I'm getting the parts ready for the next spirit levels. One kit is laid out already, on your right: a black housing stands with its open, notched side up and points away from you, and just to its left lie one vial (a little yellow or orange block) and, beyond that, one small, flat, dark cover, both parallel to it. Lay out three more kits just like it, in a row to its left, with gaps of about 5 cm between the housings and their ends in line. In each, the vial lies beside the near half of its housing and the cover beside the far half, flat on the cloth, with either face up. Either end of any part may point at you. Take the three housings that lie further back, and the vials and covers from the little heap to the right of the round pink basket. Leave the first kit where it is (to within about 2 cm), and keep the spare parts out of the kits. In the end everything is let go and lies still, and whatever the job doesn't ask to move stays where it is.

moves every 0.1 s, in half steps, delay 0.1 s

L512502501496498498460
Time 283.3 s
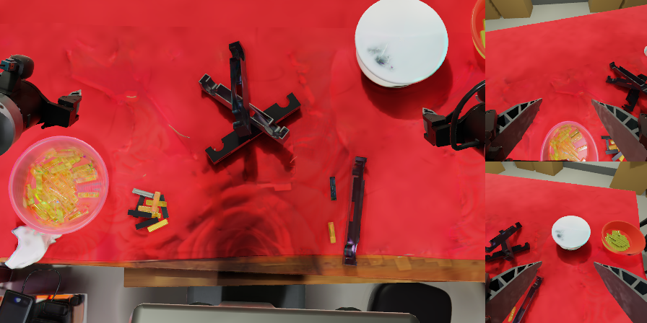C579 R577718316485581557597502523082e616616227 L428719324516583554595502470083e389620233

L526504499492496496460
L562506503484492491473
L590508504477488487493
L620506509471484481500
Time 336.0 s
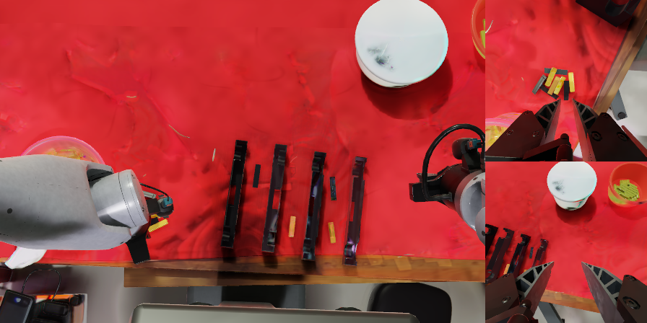C579 R574731291496594534599500511043e614619223 L454763274500600500532500405019e415632271

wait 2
L500510502
L498522502
L498528500
L498528498
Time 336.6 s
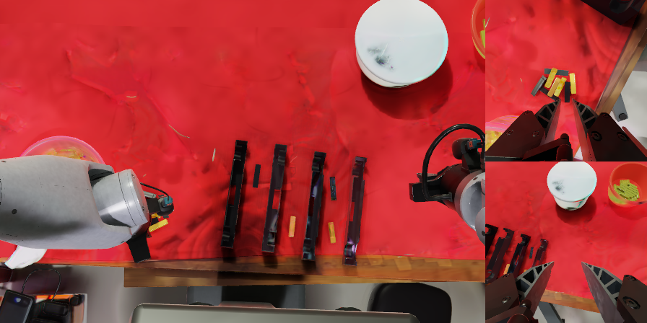C579 R574731291496594534599500511043e614619223 L453767274500600500532500405019e416633270

L500518498
L500510498
L500504498
hold
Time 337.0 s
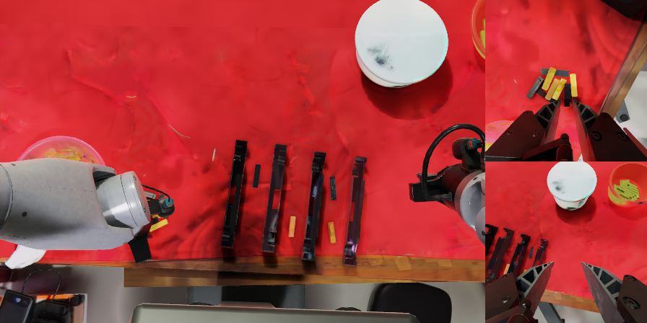C579 R574731291496594534599500511043e614619223 L453769274500600500532500405019e418635270

hold
hold
L500500498500502500489
L500500498500502500489
L502500498500500500494
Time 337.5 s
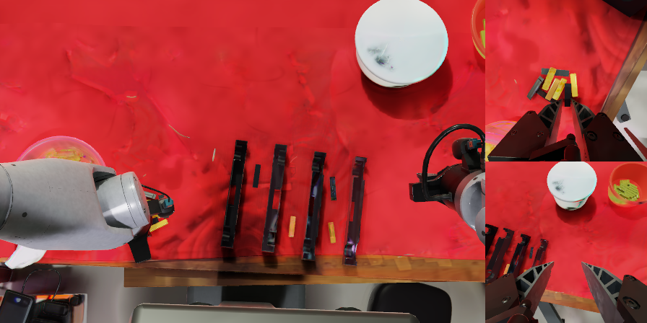C579 R574731291496594534599500511043e614619223 L453769274500600500531500405009e418635270

hold
hold
hold
L502490498
L500478498
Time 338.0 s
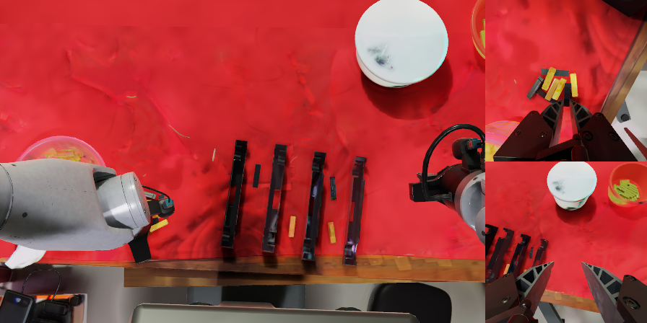C579 R574731291496594534599500511043e614619223 L454769273500600500531500405009e417634270

L496454506
L496438510500496500500
L513452519498480502500
L525472529498466504500
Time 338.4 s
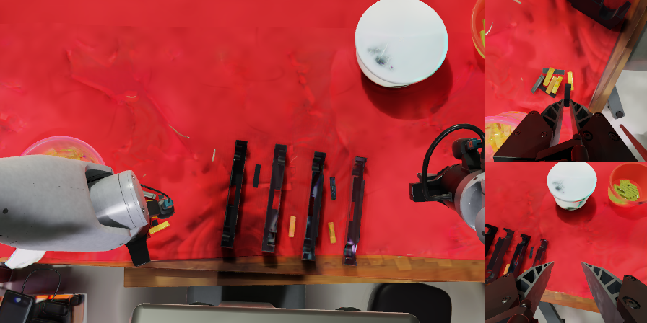C579 R574731291496594534599500511043e614619223 L454760273499600498536498407009e414631270

L542484534498456504500
L553488532496448504500
L543492528496460504500
L527496521498474502500
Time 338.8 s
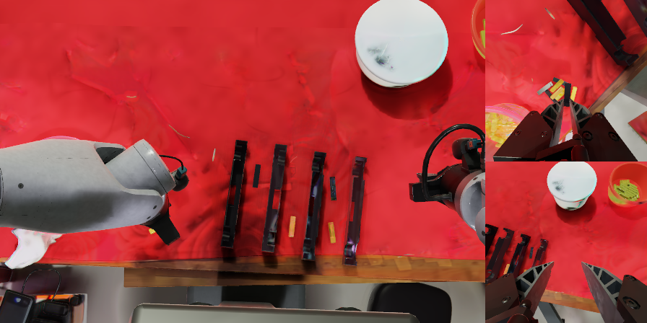C579 R574731291496594534599500511043e614619223 L463757279497600494564497423009e415633269

L509500512500488502500
L502500508
L498500504
L496500506
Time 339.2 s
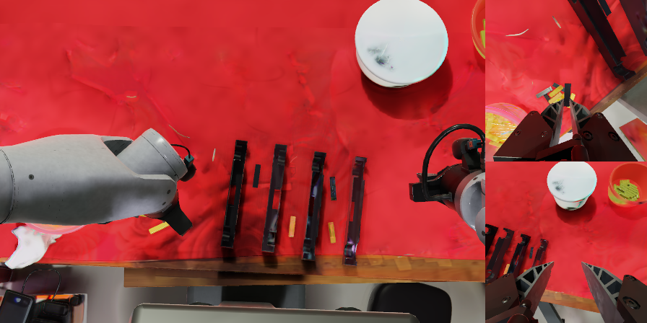C579 R574731291496594534599500511043e614619223 L465757280496600493568498426009e417635269

L498500506
L498500504
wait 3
L508500506500492500500
L517500513498484502500
L545500524494466504500
L564502535494450504500
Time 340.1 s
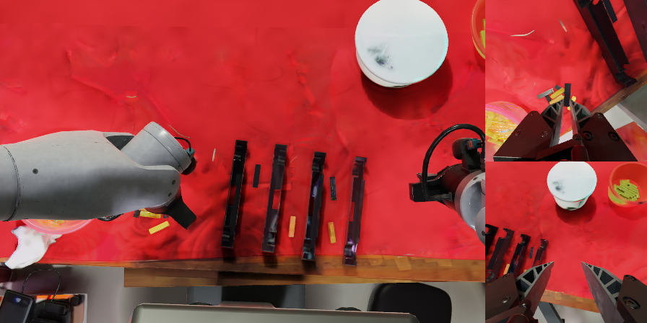C579 R574731291496594534599500511043e614619223 L468757283495599491577498436009e421637269

L584502546494438504500
L586504548492434506500e588530512
L580522544492442504500e599526515
L564538541494454506500
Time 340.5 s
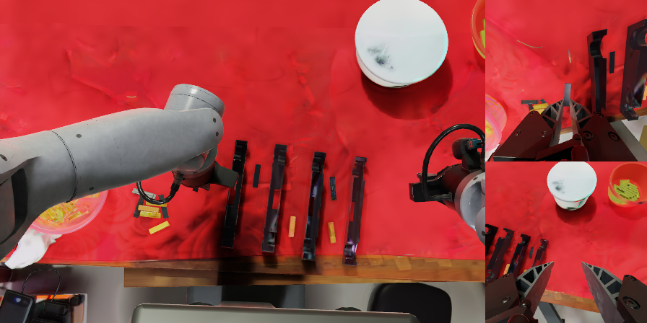C579 R574731291496594534599500511043e614619223 L484758292498599483597498476009e436643270

L535550522496472504500
L522554505498488500500
L500540498
L498520498
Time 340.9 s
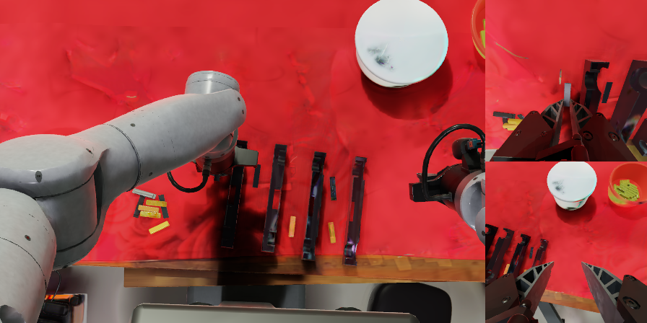C579 R574731291496594534599500511043e614619223 L488768295499598481599499489009e451646271

L500508498
L500502498
hold
hold
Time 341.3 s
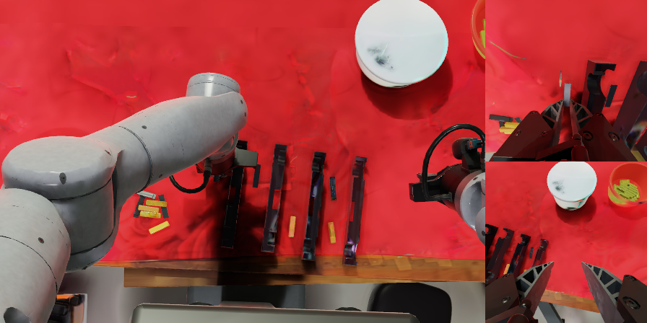C579 R574731291496594534599500511043e614619223 L488769295498598481599500489009e455646270

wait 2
L500502498500500500510
L500502498500500500510
L500500498500500500507
hold
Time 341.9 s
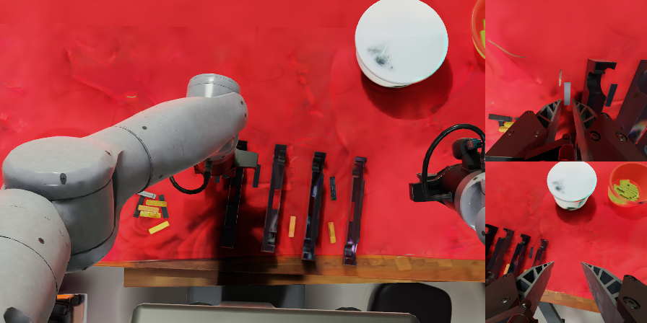C579 R574731291496594534599500511043e614619223 L489769295498598481599500488018e455646270

hold
L496502502
L496488502
L500472500
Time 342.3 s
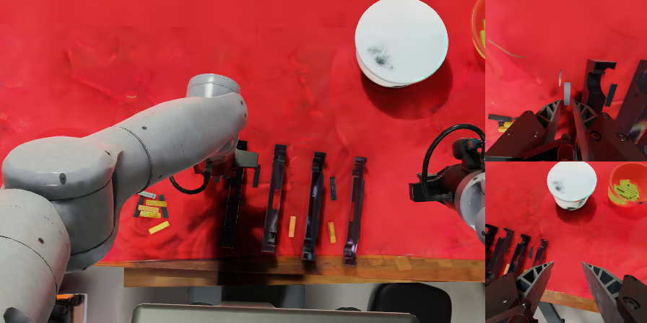C579 R574731291496594534599500511043e614619223 L488768294498598481599500488018e451646270

L492454492502512498500
L479444487504524496500
L459462470508542494500
L442486459510558492500
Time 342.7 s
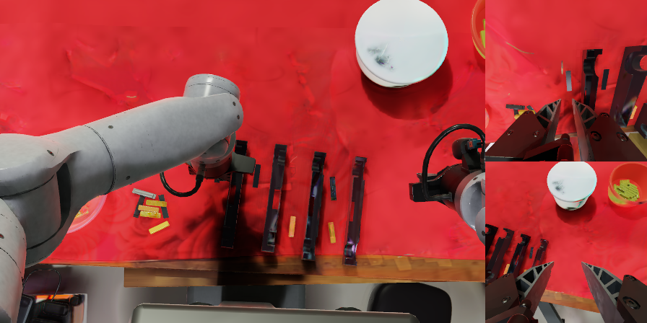C579 R574731291496594534599500511043e614619223 L485759292497599485596499472018e437643270

L433500443508566492500
L427502443510568494500
L429502441510568494500
L429500443508566494500
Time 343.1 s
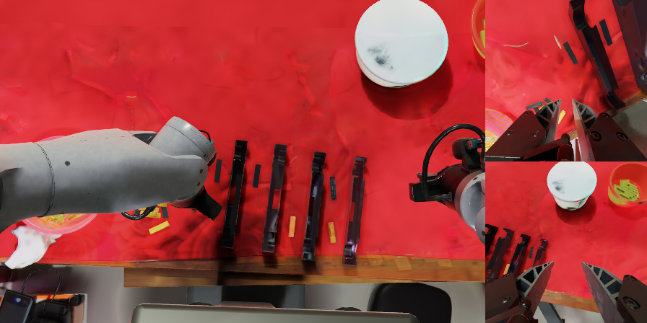C579 R574731291496594534599500511043e614619223 L472760280498600495571498429018e423638270

L440506453506554494500
L450510464506544496500
L471520479504526498500
L485528487500510500500
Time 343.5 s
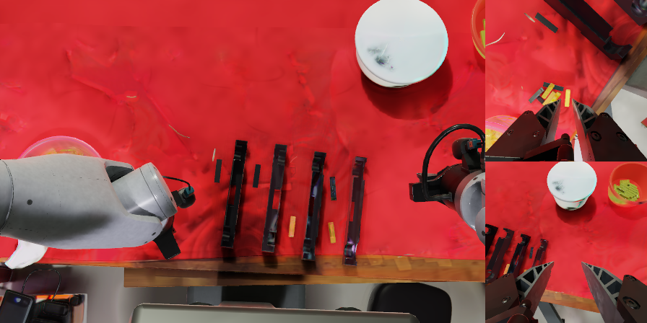C579 R574731291496594534599500511043e614619223 L462762273500600500545500411018e417634270

L496520498
L502506496
hold
hold
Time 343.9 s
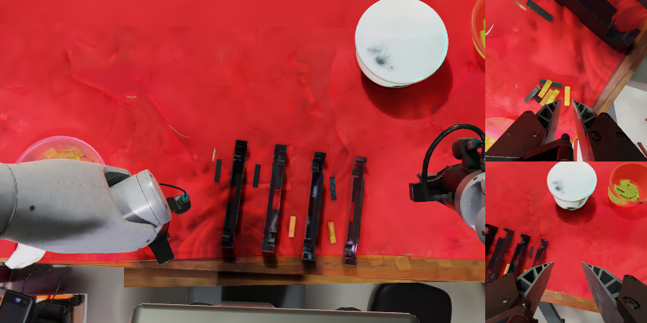C579 R574731291496594534599500511043e614619223 L461765273500600500544500410018e418635270

hold
hold
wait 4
L500514502
L500530502500502500500
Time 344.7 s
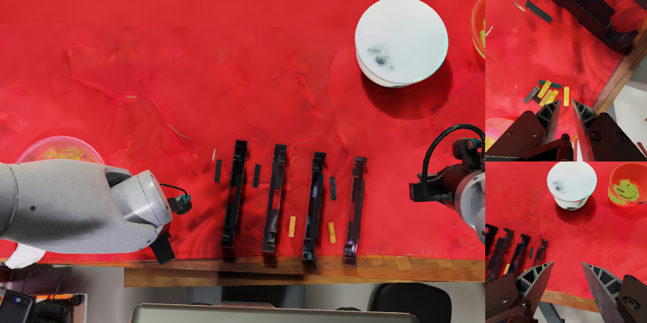C579 R574731291496594534599500511043e614619223 L462765273500600500544500410018e419636270

L498526500
L498514498
L500506500
hold
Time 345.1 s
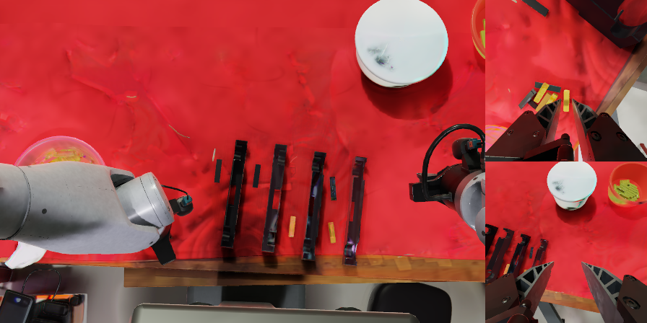C579 R574731291496594534599500511043e614619223 L462769273500600500543500410018e421637270

hold
hold
hold
L498500500500500500489
L500500500500500500489
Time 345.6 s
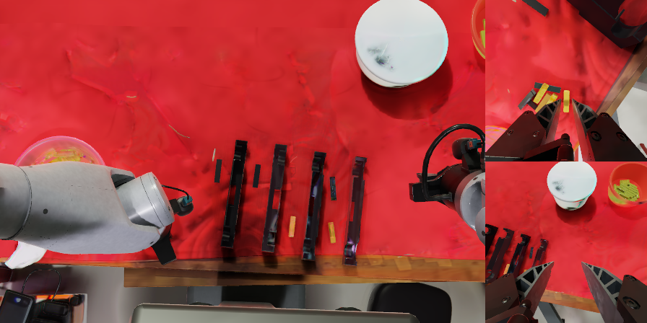C579 R574731291496594534599500511043e614619223 L462769273500600500543500410012e421637269

L500500500500500500494
hold
hold
hold
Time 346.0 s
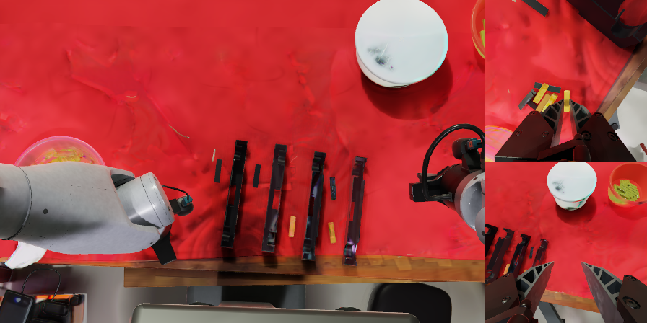C579 R574731291496594534599500511043e614619223 L462769273500600500543500410008e421637270

L500488500
L500478500
L500456504
L502440506500496500500
L520452507500480500500
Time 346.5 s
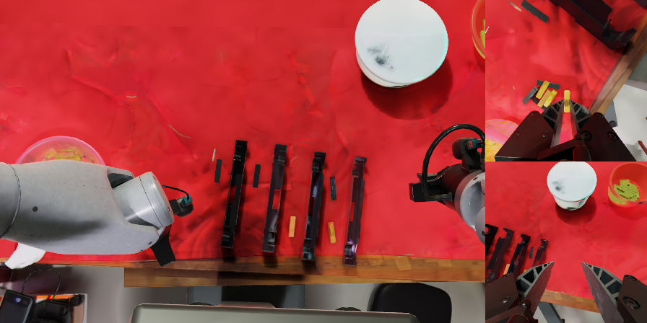C579 R574731291496594534599500511043e614619223 L462761272500600499544500410008e418635269

L534474506502466500500
L550486500500454498500
L558490497498446498500
L550492500500460498500
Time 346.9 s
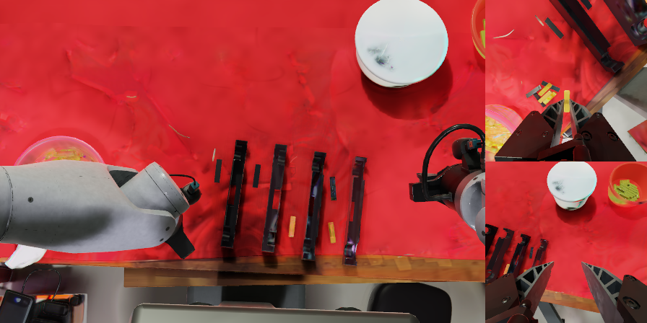C579 R574731291496594534599500511043e614619223 L470757273499600500570500429008e416636267

L536496498500476498500
L514498499500488500500
L508498500
hold
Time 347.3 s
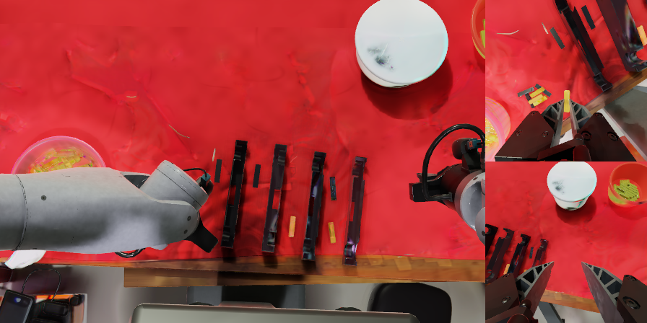C579 R574731291496594534599500511043e614619223 L474757273500600500577500436008e418639265

hold
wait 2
L518500501500492500500
L534500502500482500500
L578502504500462498500
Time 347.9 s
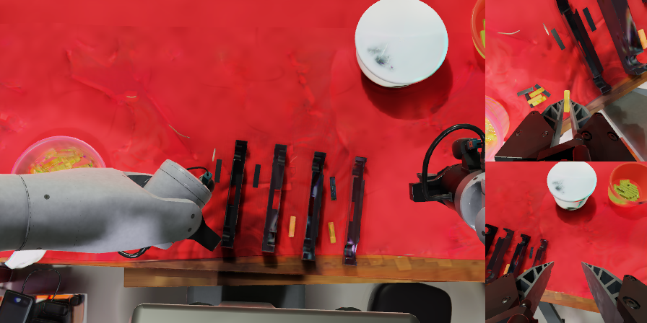C579 R574731291496594534599500511043e614619223 L477757273499600500581500442008e422641264

L610502505500444498500
L626514502500442496500
L618530499500446498500
L574550497500464500500
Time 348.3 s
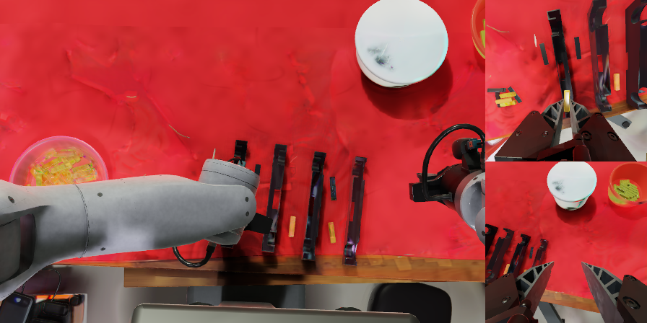C579 R574731291496594534599500511043e614619223 L499760275500600501598500478008e435649260

L540560498500484500500
L504546500500494502500
L500524500
L498510500
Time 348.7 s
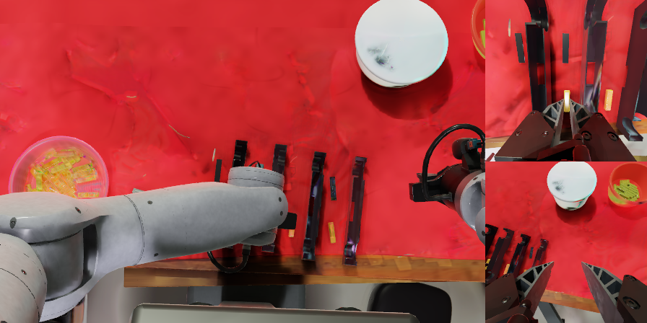C579 R574731291496594534599500511043e614619223 L504768275500600500599500486008e446652258

hold
hold
hold
L500500500500500500511
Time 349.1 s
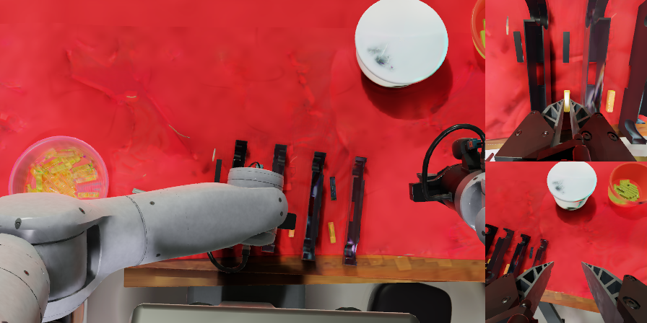C579 R574731291496594534599500511043e614619223 L504769274500600500599500486008e447652258

L500500500500500500511
L500500500500500500508
hold
hold
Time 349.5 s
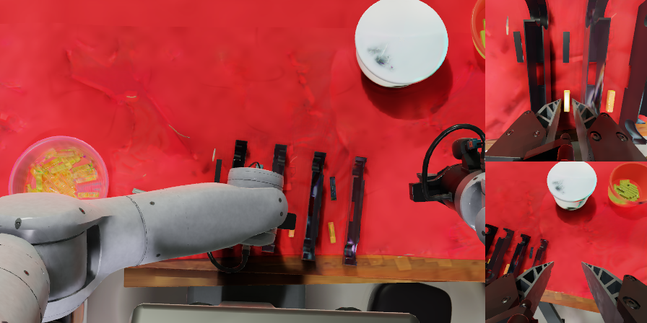C579 R574731291496594534599500511043e614619223 L504769274500600500599500486018e446652258

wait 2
L500486500
L500472502
L488456505500512500500
L473446511500524500500
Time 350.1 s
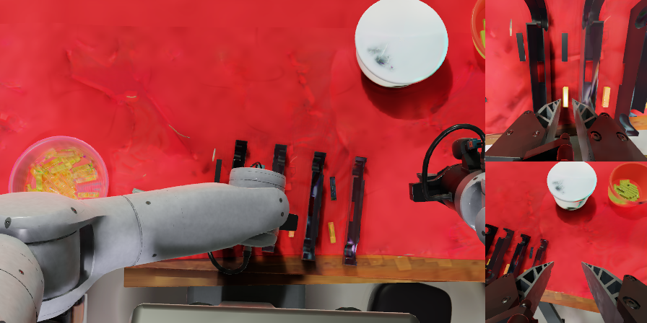C579 R574731291496594534599500511043e614619223 L504764274500600500598500482018e443651259

L453464514502544500500
L441484517502558500500
L427498519500564502500
L425500523502568502500
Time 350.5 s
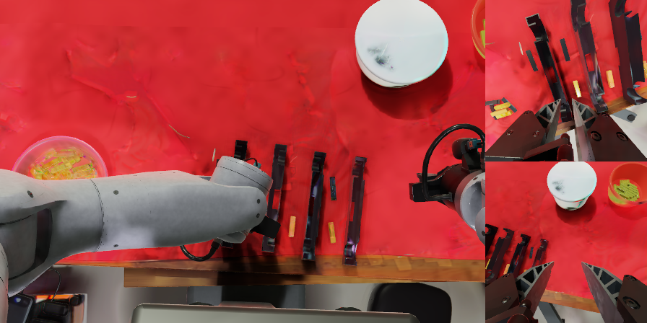C579 R574731291496594534599500511043e614619223 L494759276501600499584499446018e433646265

L423500525502570502500
L423498523502570502500
L423498525502570502500
L423500523502570504500
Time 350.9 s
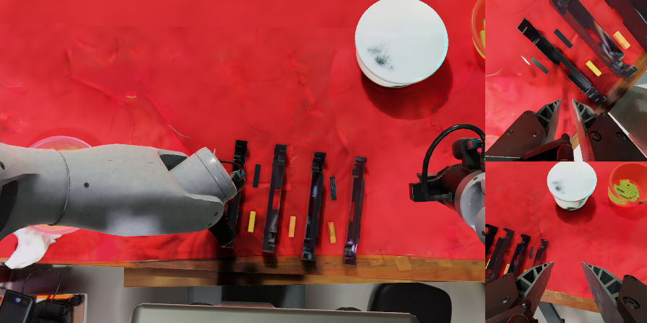C579 R574731291496594534599500511043e614619223 L481759279502600499546499411018e428637274

L425500525502568504500
L427498523502568502500
L439502521502556502500
L449506516500544502500
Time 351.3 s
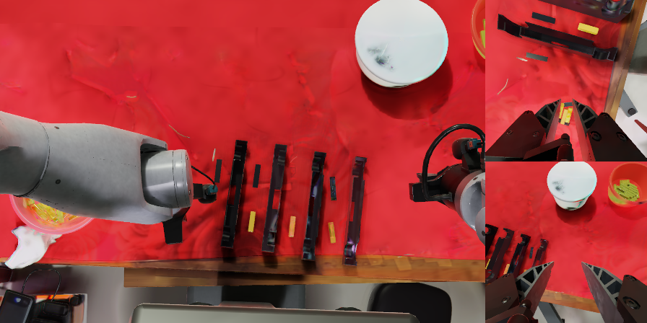C579 R574731291496594534599500511043e614619223 L467760282501600500501500400018e427630281

L471516511500526502500
L484526509502512502500e510514492
L498518502e504514490
L500506498
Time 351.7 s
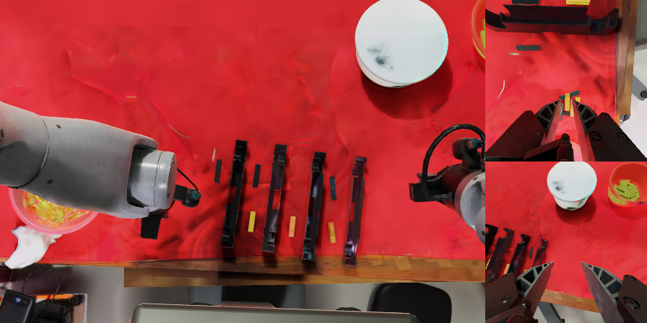C579 R574731291496594534599500511043e614619223 L463764284500600500488500401018e429629283

hold
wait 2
L502508502
L502516502
L502520498
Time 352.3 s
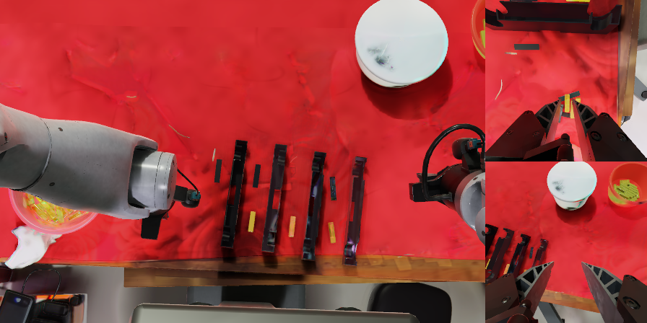C579 R574731291496594534599500511043e614619223 L463765284500600500488500401018e430630282

L502520498
L500514498
L500508500
hold
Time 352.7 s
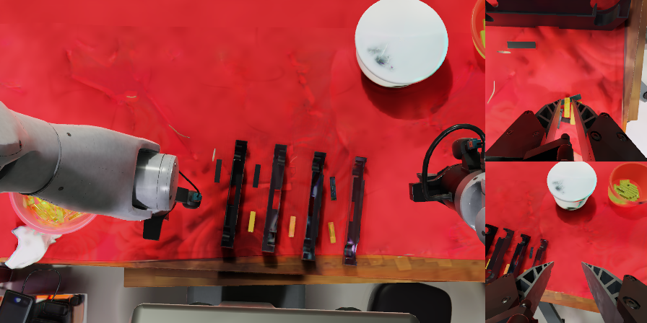C579 R574731291496594534599500511043e614619223 L463768284500600500488500401018e431632281

hold
hold
hold
L500500498500500500489
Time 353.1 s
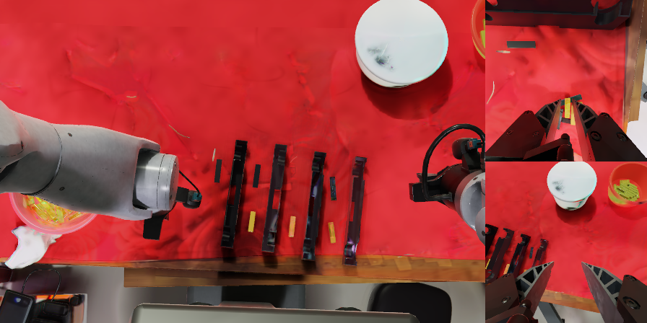C579 R574731291496594534599500511043e614619223 L464768284500600500488500401018e432632281

L500500498500500500489
L500500498500500500494
hold
hold
